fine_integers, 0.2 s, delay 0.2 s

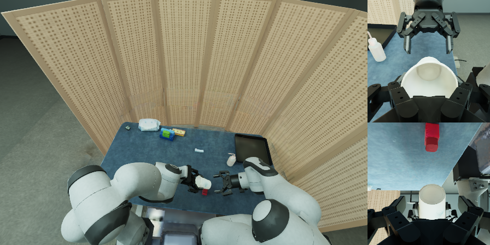R 256 -227 186, -2 87 -50, -100 -2 0, 85. L 254 -141 191, 2 -86 -50, -100 -2 -1, 65. Camera -104 -22 1148, 66 2 -75, 7 -100 3
25567,-22666,18561,-16015,15696,9273,8494,25371,-14069,19137,16007,-15764,9274,6541

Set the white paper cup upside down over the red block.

25507,-20833,17665,-15991,15680,9230,8493,25371,-14068,19137,16060,-15687,9231,6525
